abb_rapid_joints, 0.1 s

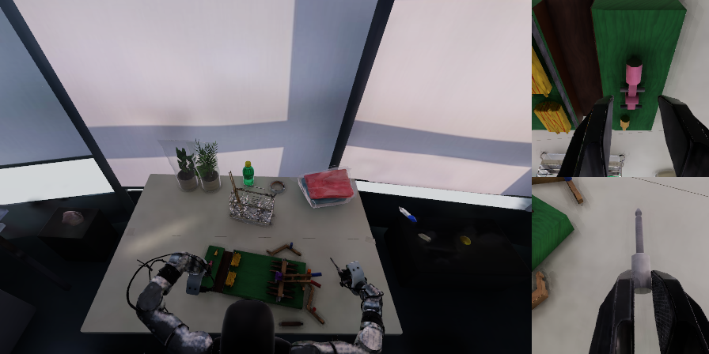R joints -19 -79 34 34 68 2 47, 317 -343 81, 75 35 -56, 42 -91 -1, 12. L joints -84 73 -81 10 51 -62 -33, 304 202 86, 26 -4 -96, 16 99 0, 33. Camera -104 -17 1073, 69 -1 -73, 2 -100 3
T_ROB_R: MoveAbsJ [-19.1,-79.1,33.9,33.8,68.2,1.8,46.5], vmax, fine, tool0;
T_ROB_R: g_MoveTo 12.4;
T_ROB_L: MoveAbsJ [-84.3,73.4,-80.6,9.7,50.6,-62.4,-33.0], vmax, fine, tool0;
T_ROB_L: g_MoveTo 32.6;

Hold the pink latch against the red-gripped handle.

T_ROB_R: MoveAbsJ [-18.8,-79.7,33.4,33.2,69.1,2.2,45.9], vmax, fine, tool0;
T_ROB_R: g_MoveTo 0.0;
T_ROB_L: g_MoveTo 33.4;
